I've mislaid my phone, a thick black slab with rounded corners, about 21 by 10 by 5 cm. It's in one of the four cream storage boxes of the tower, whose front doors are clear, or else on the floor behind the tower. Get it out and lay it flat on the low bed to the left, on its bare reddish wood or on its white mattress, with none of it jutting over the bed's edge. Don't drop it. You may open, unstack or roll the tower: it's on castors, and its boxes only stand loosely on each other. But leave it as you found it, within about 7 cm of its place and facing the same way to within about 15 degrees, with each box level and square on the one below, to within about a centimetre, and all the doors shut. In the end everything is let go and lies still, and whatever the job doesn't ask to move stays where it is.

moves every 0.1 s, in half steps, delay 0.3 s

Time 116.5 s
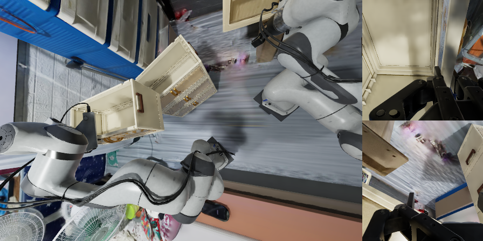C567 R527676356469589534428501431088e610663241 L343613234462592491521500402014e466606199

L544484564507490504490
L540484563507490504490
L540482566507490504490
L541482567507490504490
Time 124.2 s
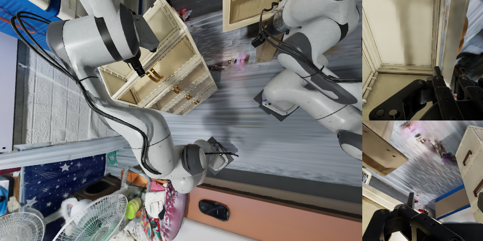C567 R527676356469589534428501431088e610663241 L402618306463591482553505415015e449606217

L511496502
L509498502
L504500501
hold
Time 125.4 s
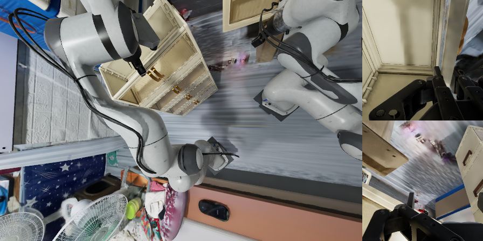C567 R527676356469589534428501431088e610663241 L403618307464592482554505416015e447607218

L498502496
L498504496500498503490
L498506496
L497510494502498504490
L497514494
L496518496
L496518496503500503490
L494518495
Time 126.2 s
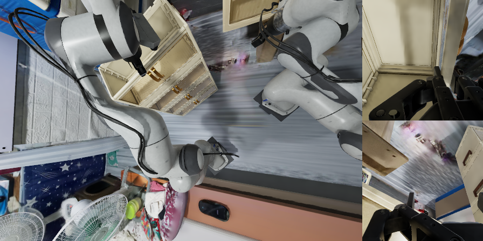C567 R527676356469589534428501431088e610663241 L404618306464591482555505417015e448607217

L493518493504502504490
L494516492503502506490
L492516490503502506490
L492516490
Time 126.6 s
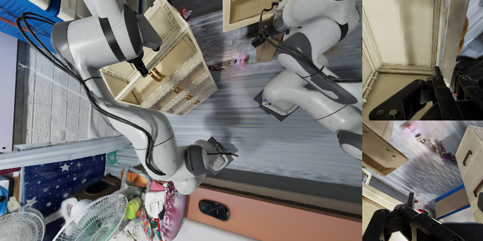C567 R527676356469589534428501431088e610663241 L405620306464591483556506417015e452606215

L493514493
L490512496
L489512498
L489512498
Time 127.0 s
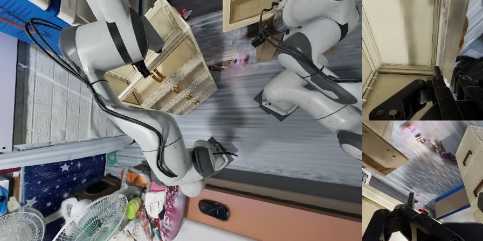C567 R527676356469589534428501431088e610663241 L405621305462591483556509418015e457606213

L486512498
L489510498
L491508498
L497506497
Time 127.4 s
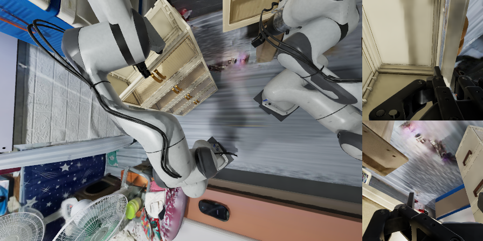C567 R527676356469589534428501431088e610663241 L405621305461591484556509417015e459606213

L500504497
L503504497
L501504499
hold
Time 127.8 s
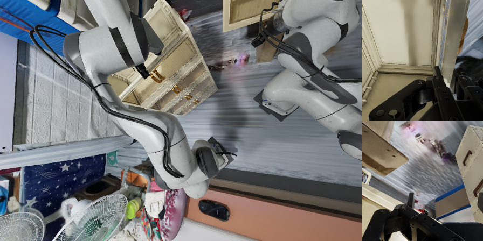C567 R527676356469589534428501431088e610663241 L404622305461591485555510417015e460606212

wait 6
L501504499
L501506499
L501506499
L501506499500500500536
L501506499500500500536
L501506499500500500535
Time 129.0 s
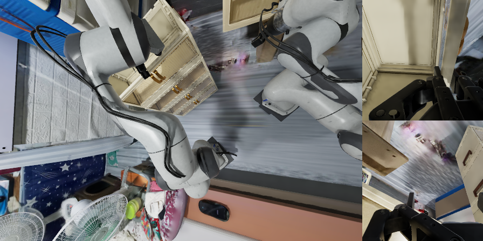C567 R527676356469589534428501431088e610663241 L404622305461591485555510417015e461606212

L503512497497500497527
L500518497497500494518
L497520500497500494510
L499516501498500493500
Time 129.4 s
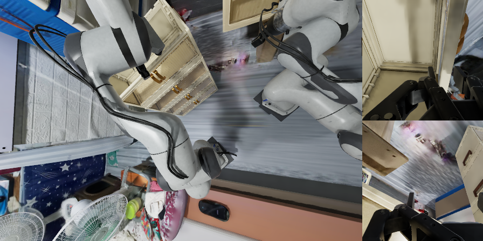C567 R527676356469589534428501431088e610663241 L404620305459590486555512417036e462606212

L502510504
L505504507
L507502507
L507500507
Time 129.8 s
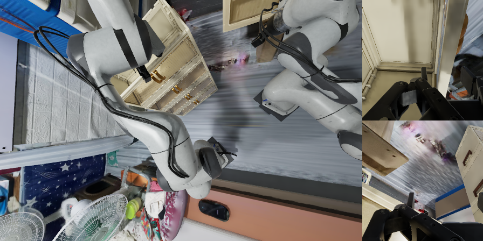C567 R527676356469589534428501431088e610663241 L403622304460590484555510417050e463606212

L506498505
L504496504
L503496503
L501472499
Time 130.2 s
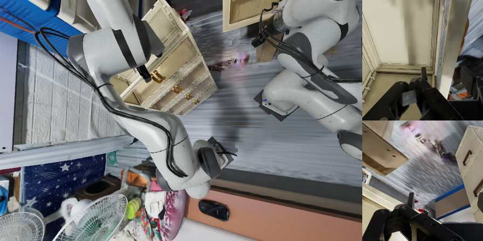C567 R527676356469589534428501431088e610663241 L403623304461591484555509417050e462606212

L501450496
L500430492
L497418489
L488422478499498501500
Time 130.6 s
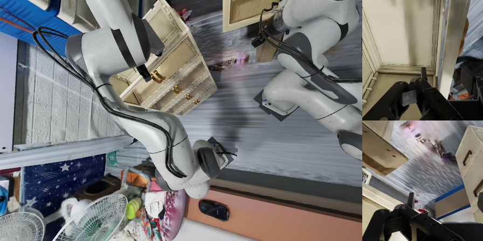C567 R527676356469589534428501431088e610663241 L404622305461591485554510417050e461606212

L479430467499500499500
L466452442500504497509
L461468421496510499509
L457480404493512502507
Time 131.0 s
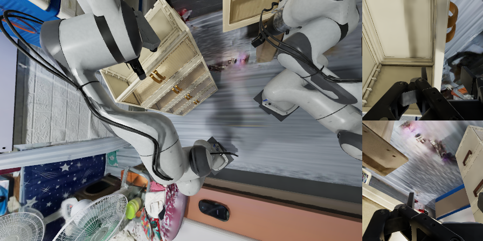C567 R527676356469589534428501431088e610663241 L405611303460591485553509416050e455606215

L460486393492514509507
L464494391491514510507
L467502391491514510506
L467506391490514508507
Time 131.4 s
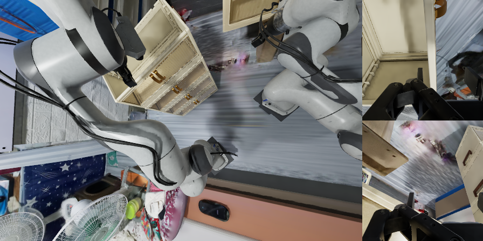C567 R527676356469589534428501431088e610663241 L398606295464593488548507412060e457606212

L465510393492516506507
L465512395492516503506
L464514397492518503506
L466514398493518502507
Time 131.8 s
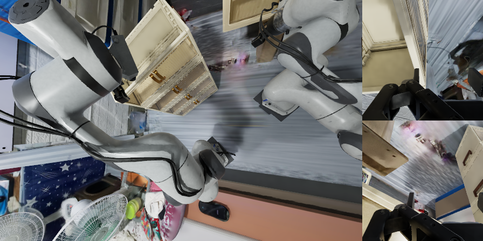C567 R527676356469589534428501431088e610663241 L392604281461592489540506409071e467607205

L470514405494516503505
L481514429494512503500
L487514440494512503507
L491514451496510502507
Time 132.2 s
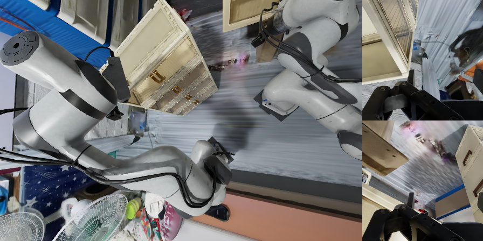C567 R527676356469589534428501431088e610663241 L386603267460591489532503405081e473608199

L489512452496510502506
L489512455497508503500
L491510462497508503500
L494510468497506503500
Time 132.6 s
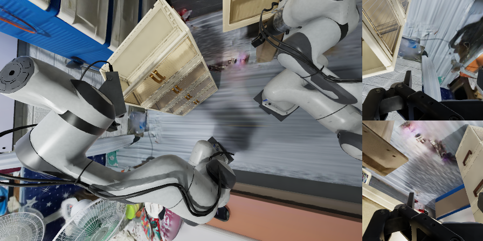C567 R527676356469589534428501431088e610663241 L383603259460591490527501404088e476609195

L496510472497504503500
L497510473497504503500
L497510473497504503500
L497508473497504503500
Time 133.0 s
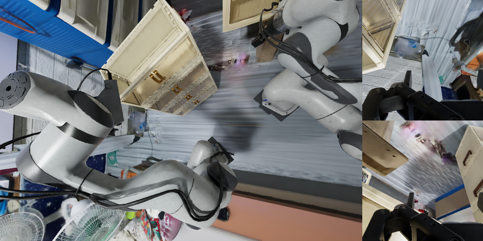C567 R527676356469589534428501431088e610663241 L381603254460591491524501403088e478609193

L498508479
L501508484
L502510489
L502510491
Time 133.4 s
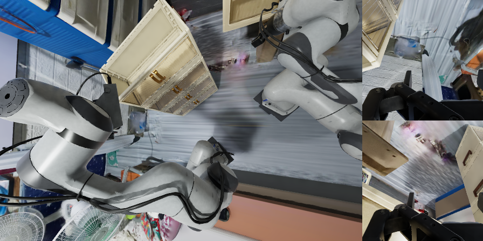C567 R527676356469589534428501431088e610663241 L380603252460591492522501402088e478610192

L502508491
L504506490
L502504491
L501502493
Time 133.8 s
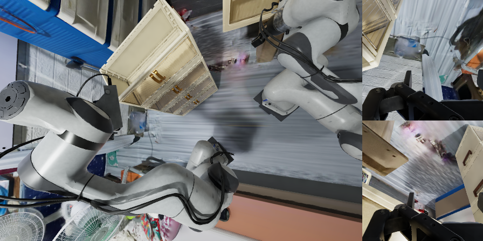C567 R527676356469589534428501431088e610663241 L379604251460591492522501402088e479610192

L498500496
hold
L497498500
hold
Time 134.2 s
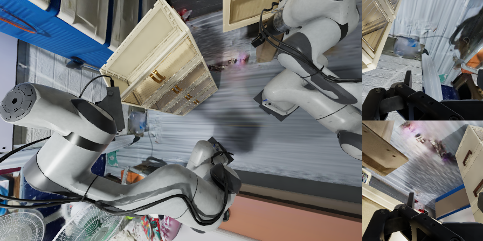C567 R527676356469589534428501431088e610663241 L380605250459591492521501402088e481611191

hold
hold
hold
hold
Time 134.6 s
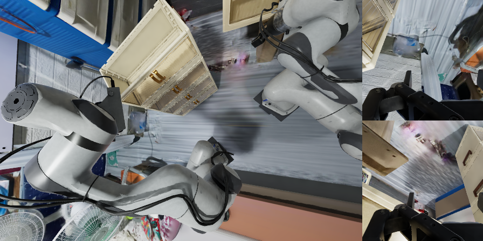C567 R527676356469589534428501431088e610663241 L380605250458591491521500402088e481611191

hold
hold
hold
hold
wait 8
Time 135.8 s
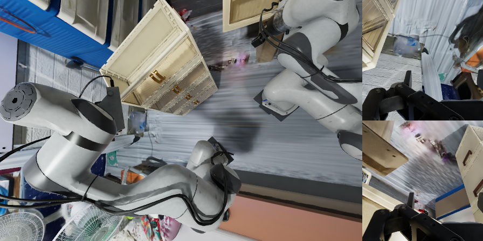C567 R527676356469589534428501431088e610663241 L380604250458590491521500402088e480610191

hold
hold
hold
hold
